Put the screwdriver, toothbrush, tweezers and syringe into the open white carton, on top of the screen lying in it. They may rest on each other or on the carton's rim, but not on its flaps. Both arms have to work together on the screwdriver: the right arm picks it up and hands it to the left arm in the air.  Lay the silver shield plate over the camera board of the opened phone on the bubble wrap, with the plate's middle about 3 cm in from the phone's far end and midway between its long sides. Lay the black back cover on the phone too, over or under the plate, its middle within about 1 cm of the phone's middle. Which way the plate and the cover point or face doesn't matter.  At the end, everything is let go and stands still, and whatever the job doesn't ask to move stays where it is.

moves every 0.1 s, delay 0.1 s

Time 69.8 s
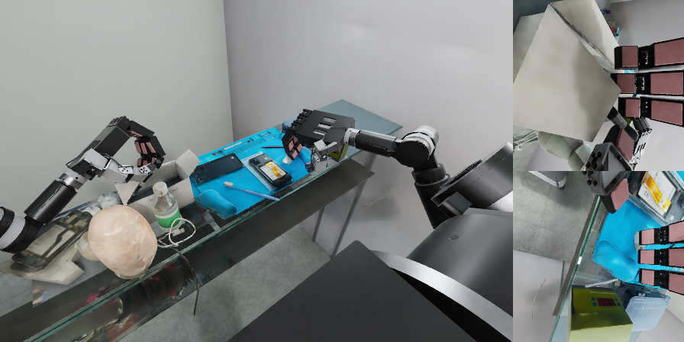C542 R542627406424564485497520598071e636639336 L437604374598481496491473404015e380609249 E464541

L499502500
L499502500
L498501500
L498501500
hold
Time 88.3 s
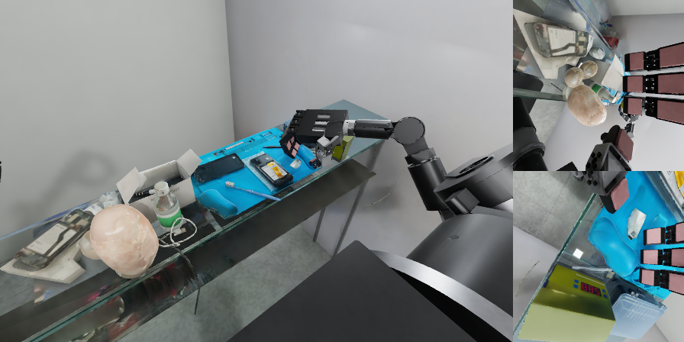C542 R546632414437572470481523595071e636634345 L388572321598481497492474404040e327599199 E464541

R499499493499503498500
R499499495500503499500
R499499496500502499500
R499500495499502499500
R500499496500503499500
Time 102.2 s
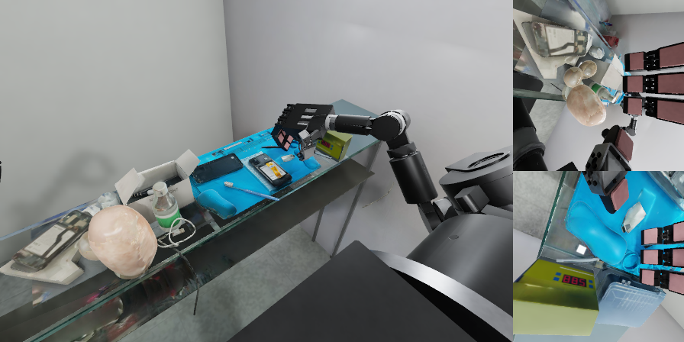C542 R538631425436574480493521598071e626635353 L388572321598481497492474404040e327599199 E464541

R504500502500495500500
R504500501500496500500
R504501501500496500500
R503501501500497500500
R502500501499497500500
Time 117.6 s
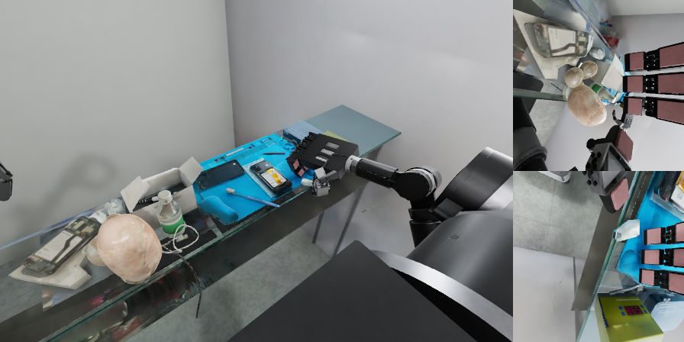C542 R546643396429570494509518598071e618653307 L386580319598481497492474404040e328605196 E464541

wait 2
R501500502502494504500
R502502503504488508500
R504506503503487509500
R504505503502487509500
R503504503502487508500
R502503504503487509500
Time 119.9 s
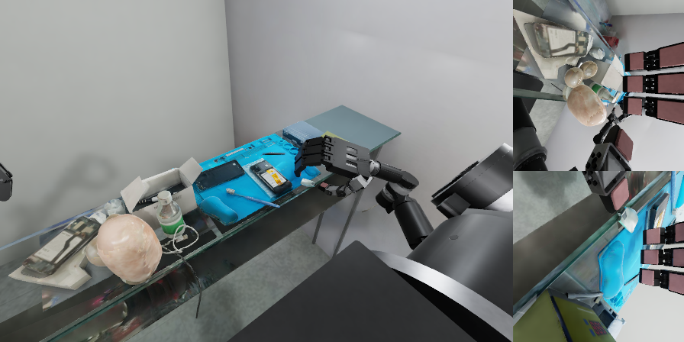C542 R549647403424540449439483577071e620649326 L386580319598481497492474404040e328605196 E464541

R499502500
R499502501
hold
R499500500
R498499501
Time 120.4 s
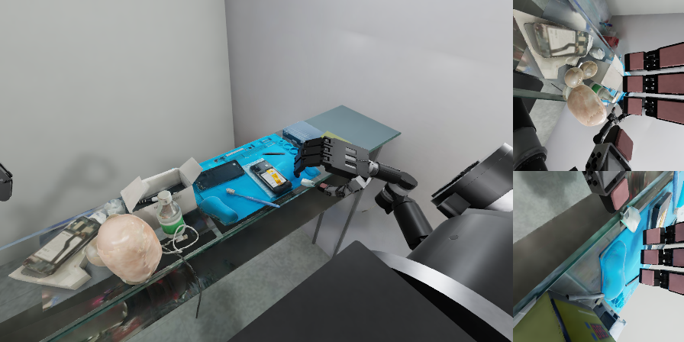C542 R549648403424540449439483577071e620649326 L386580319598481497492474404040e328605196 E464541

R498499501
R498500501
R498500501
R498499501
R498500501
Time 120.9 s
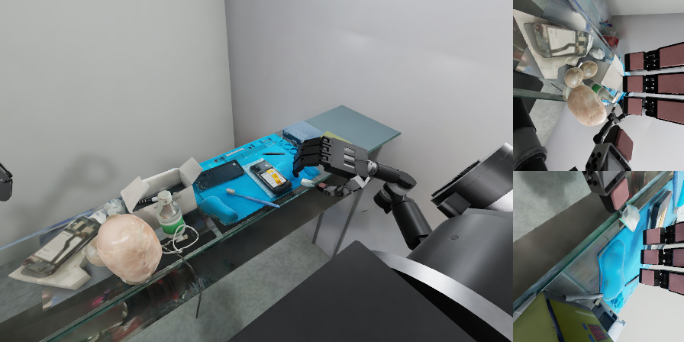C542 R548648403424540449439483577071e619649327 L386580319598481497492474404040e328605196 E464541

hold
hold
hold
hold
R500499500500500500487
R500499500500500500487
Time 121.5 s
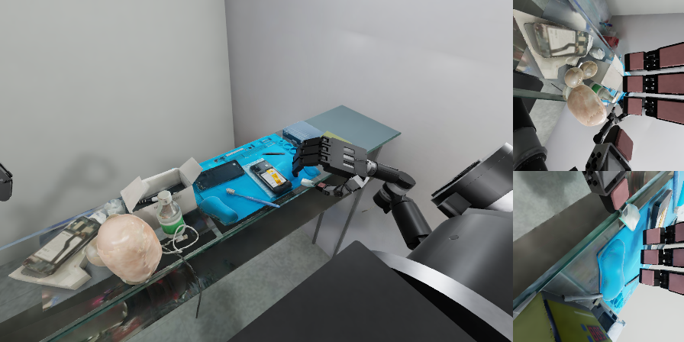C542 R548648403424540449439483577064e619649327 L386580319598481497492474404040e328605196 E464541

hold
hold
hold
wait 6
R500501500502500502500
R500502500503500504500
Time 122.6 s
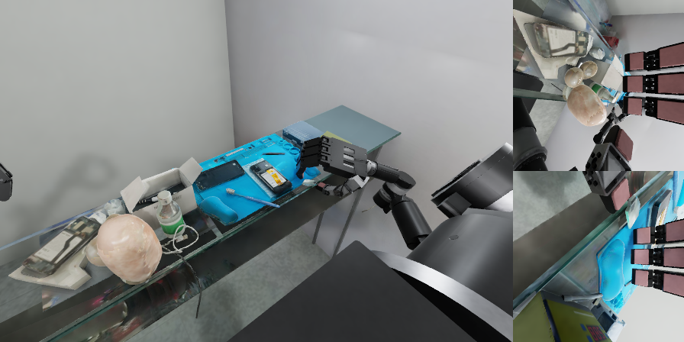C542 R548648404424540449439482577058e619650327 L386580319598481497492474404040e328605196 E464541

R499502500502500505500
R499502500502500504500
R500502500503500504500
R500502500503500505500
R500502499503500505500
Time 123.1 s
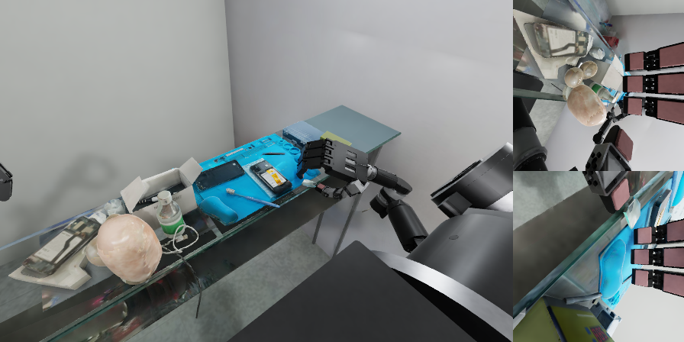C542 R548649404421536451441473576058e616650327 L386580319598481497492474404040e328605196 E464541

R500502499503500505500
R500501500502500503500
hold
hold
hold
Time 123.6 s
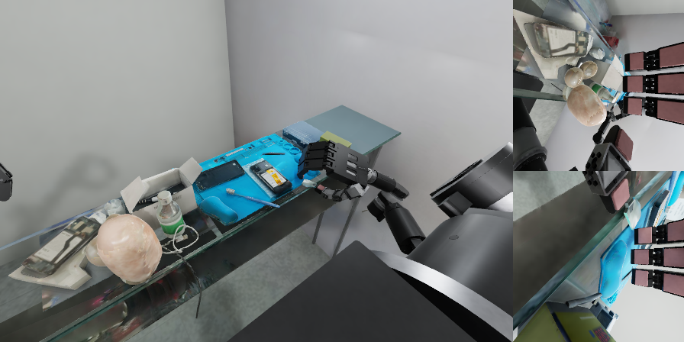C542 R548650403419534452442468575058e614651327 L386580319598481497492474404040e328605196 E464541

R500500499
R499500498
R499500498
R500500498
R499499498498500497500
R498498499496500494500
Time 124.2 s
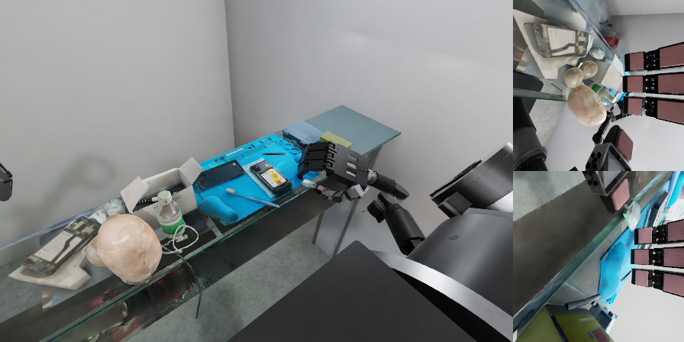C542 R547649403419534452442469575058e614651326 L386580319598481497492474404040e328605196 E464541

R499498500498500496500
hold
hold
hold
hold
R500500499500500500491
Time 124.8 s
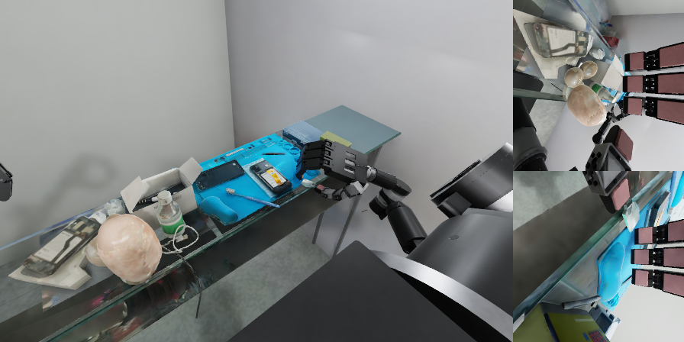C542 R547649403421536451441474576058e616651326 L386580319598481497492474404040e328605196 E464541

R500500500500500500491
hold
hold
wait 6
R500498500
R499495500
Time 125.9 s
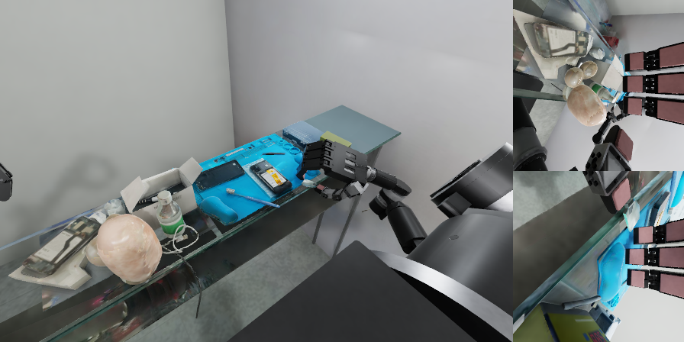C542 R547649403421536451441474576049e616651326 L386580319598481497492474404040e328605196 E464541

R498494502
R498493504
R499495502
hold
hold
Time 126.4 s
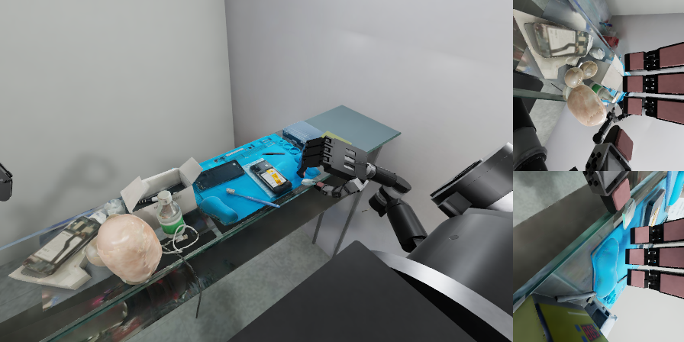C542 R546647403421536451441474576049e615651327 L386580319598481497492474404040e328605196 E464541

hold
R500500500500500500513
R500500500500500500513
hold
hold
hold
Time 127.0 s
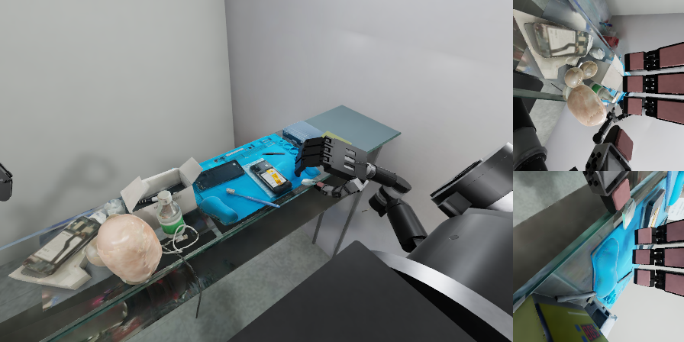C542 R546647403421536451441474576061e615651327 L386580319598481497492474404040e328605196 E464541

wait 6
R499501500
R499502500501500501500
R500502500
hold
R500501500500500501500
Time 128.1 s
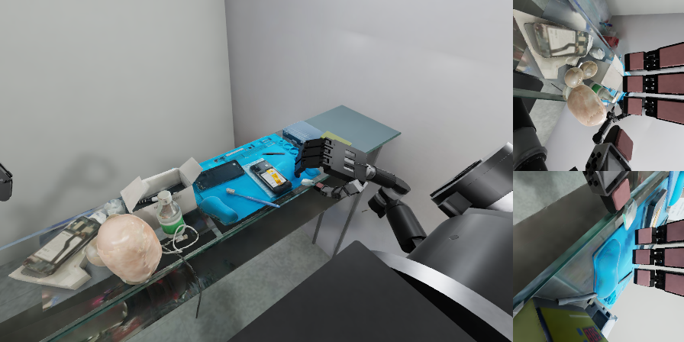C542 R546647403421536451441473576061e615651327 L386580319598481497492474404040e328605196 E464541

hold
R500501500501500501500
R500502500
hold
R500502500500500501500
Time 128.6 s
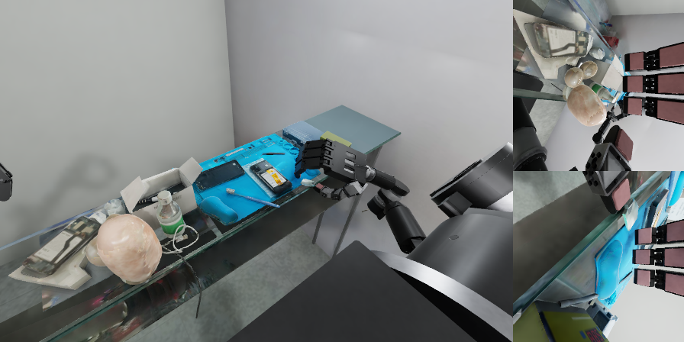C542 R546648403420535451441471576061e614651327 L386580319598481497492474404040e328605196 E464541

R500502500501500502500
hold
hold
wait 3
R500500500500500500493
R500500500500500500493
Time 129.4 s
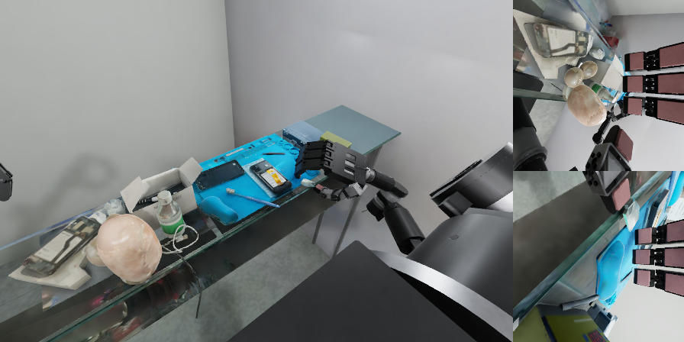C542 R546649403420535452442469575058e614651327 L386580319598481497492474404040e328605196 E464541

hold
hold
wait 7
R499501500498500497500
R499501501496500493500
R500501500497500495500
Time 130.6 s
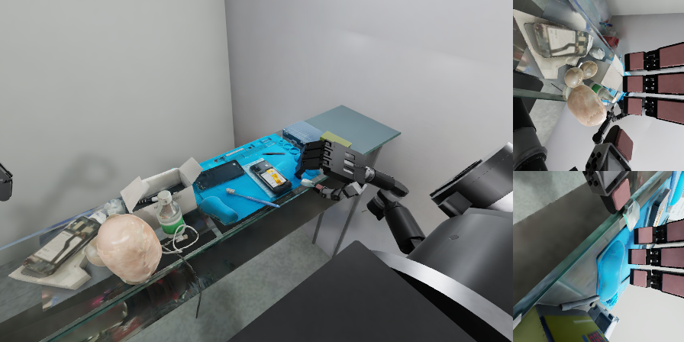C542 R546649403421536451441473576054e614651327 L386580319598481497492474404040e328605196 E464541

hold
hold
hold
hold
R500499500502500502492
R500498500503500505492
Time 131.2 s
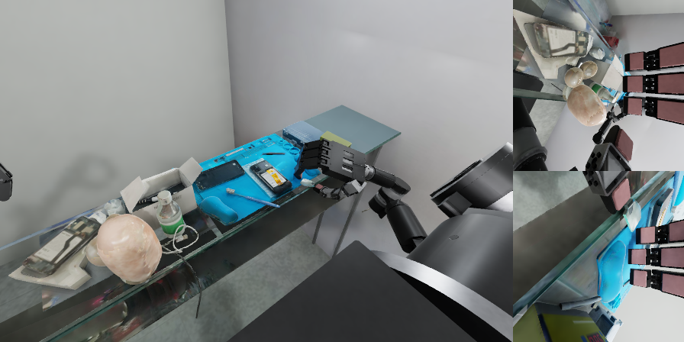C542 R546649403421537451440475576050e615651327 L386580319598481497492474404040e328605196 E464541

R500499500501500504500
hold
hold
hold
hold
R501497499501500500531
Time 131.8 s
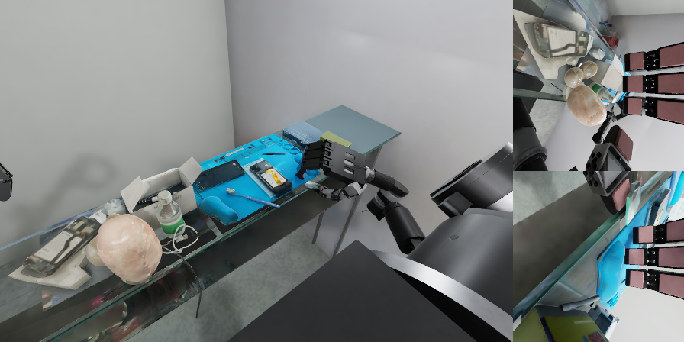C542 R546649403420535451441472576046e614651327 L386580319598481497492474404040e328605196 E464541

R502495499501500500531
R502498499500500500510
R501501500
R500502500
R500502500
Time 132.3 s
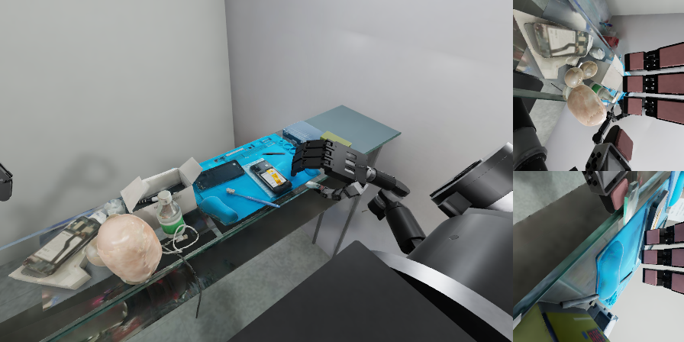C542 R547649403420535451441471576077e614651326 L386580319598481497492474404040e328605196 E464541

R500502500
R500502500
R500502500
R500502499
R500502499
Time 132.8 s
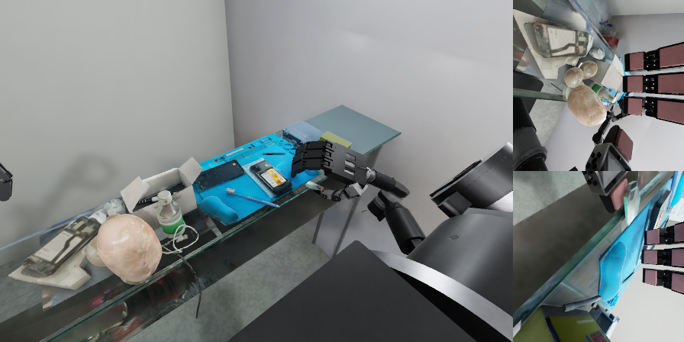C542 R547650403420535451441471576077e614651326 L386580319598481497492474404040e328605196 E464541

R500502500
hold
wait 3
R500500499
R500500498
R501500497
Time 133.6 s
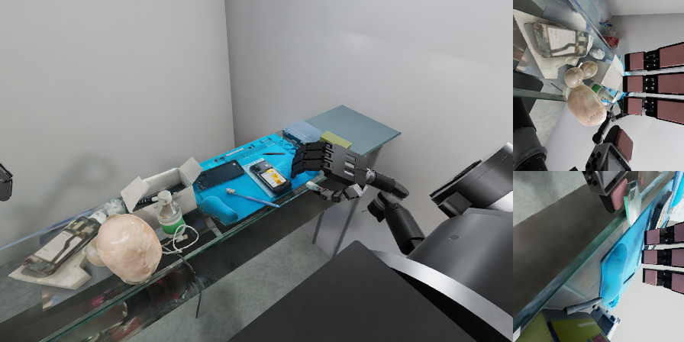C542 R547651403420535451441471576077e614651326 L386580319598481497492474404040e328605196 E464541

R501499497
R500499498
R500500498
R500500497
R500500497
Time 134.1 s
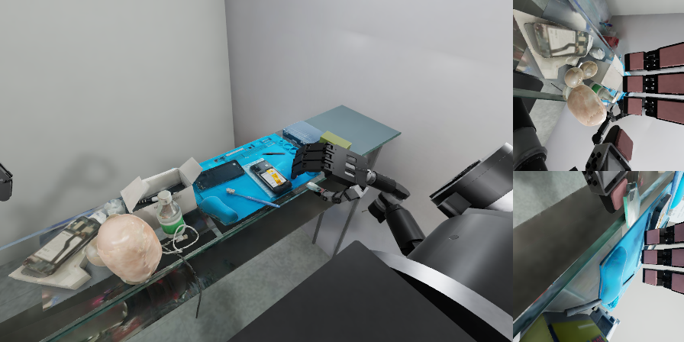C542 R547651401420535451441471576077e615651325 L386580319598481497492474404040e328605196 E464541

hold
R501500499
R501500498
R500499497
R500499497
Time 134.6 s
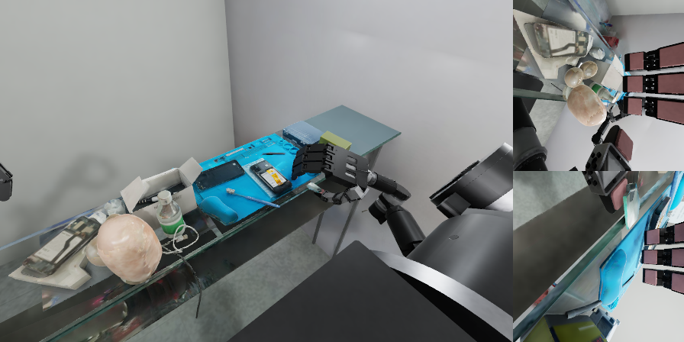C542 R547651400420535451441471576077e615652324 L386580319598481497492474404040e328605196 E464541

hold
hold
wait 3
R500498500
R499496501
R499495501
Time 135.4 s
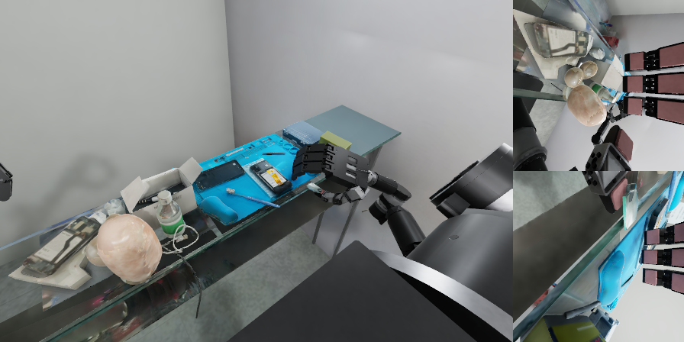C542 R547650400420535451441471576077e615652323 L386580319598481497492474404040e328605196 E464541

R499494501
R498496503
R497497504
R496497505
R496497505
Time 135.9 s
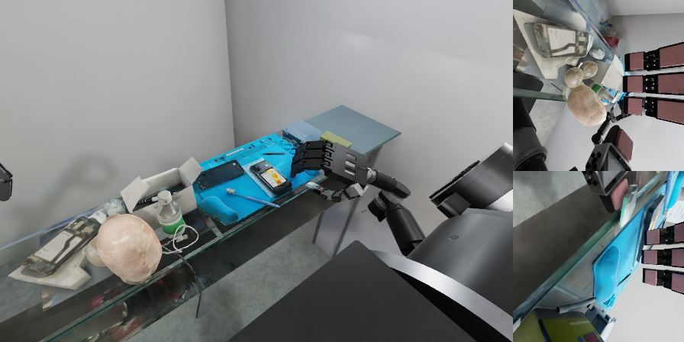C542 R546648401420535451441471576077e614652324 L386580319598481497492474404040e328605196 E464541

R498498503
R499497502
R499494502
R498493502
R498493502
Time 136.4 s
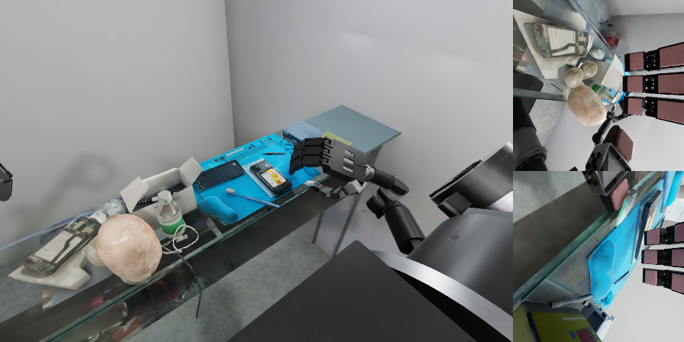C542 R545646403420535451441471576077e613651326 L386580319598481497492474404040e328605196 E464541

R498494502
R498495503
R498495503
R498495502
R499497501
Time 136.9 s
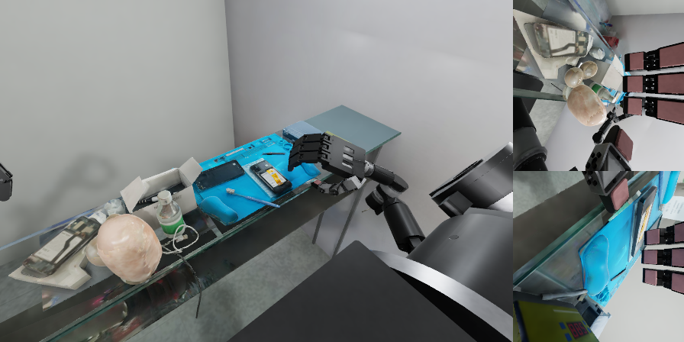C542 R544643404420535451441471576077e613651327 L386580319598481497492474404040e328605196 E464541

hold
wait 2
R500498501
R499496501
R498495502
R498496502
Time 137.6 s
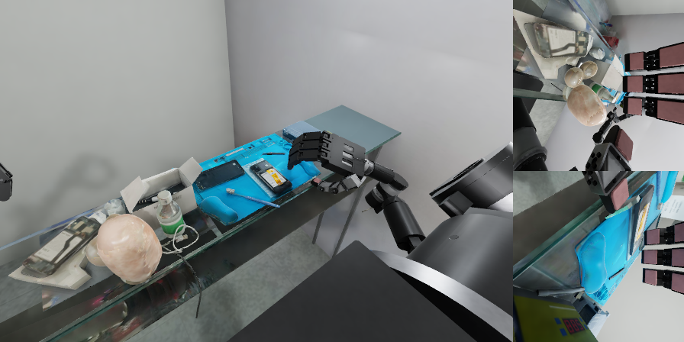C542 R543642404420535451441471576077e613651328 L386580319598481497492474404040e328605196 E464541

R498495502
R498495501
R498495501
R498495502
R498496503
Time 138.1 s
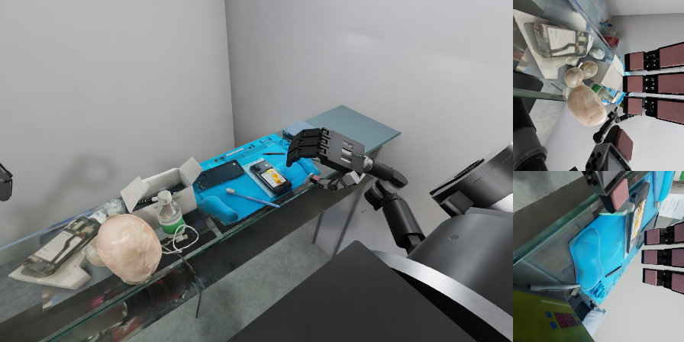C542 R542639405420535451441471576077e612651329 L386580319598481497492474404040e328605196 E464541

R498497503
R498498502
R498499502
R498499502
R498498502
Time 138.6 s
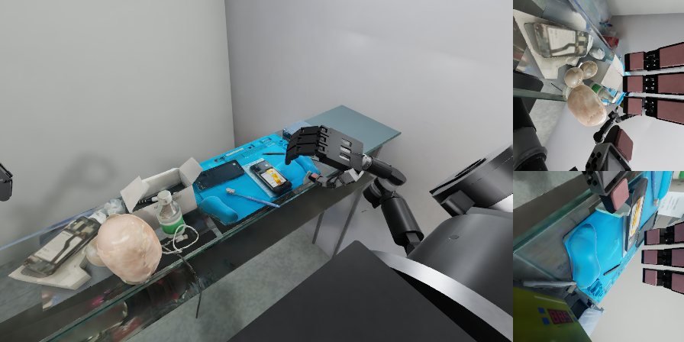C542 R541638406420535451441471576077e611650330 L386580319598481497492474404040e328605196 E464541

R498499501
R499499501
R499499502
R498500502
R498500502
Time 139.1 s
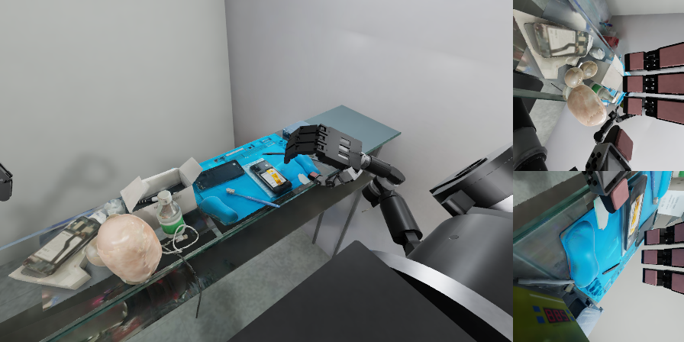C542 R540638407420535451441471576077e611650331 L386580319598481497492474404040e328605196 E464541

R498499502
hold
hold
R499500501
R498500502
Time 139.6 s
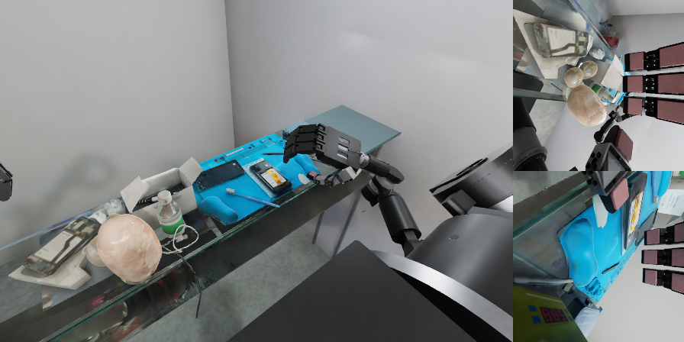C542 R540638408420535451441471576077e610650332 L386580319598481497492474404040e328605196 E464541

R498499502
R498499502
hold
hold
hold
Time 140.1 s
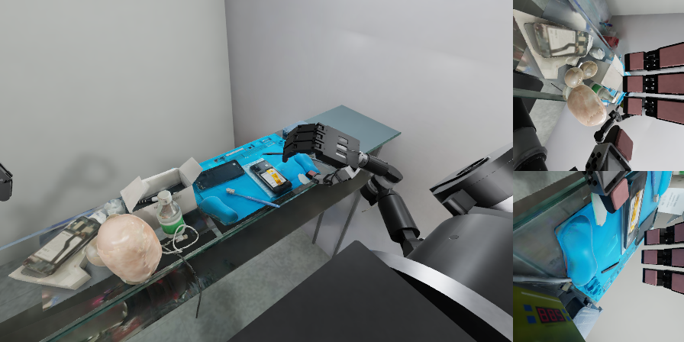C542 R539638409420535451441471576077e610650332 L386580319598481497492474404040e328605196 E464541

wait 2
R503503499499506496488
R506506498497510492488
R505506496498507494500
R505505497499507495500
R505505497498508494500
R505505497498508494500
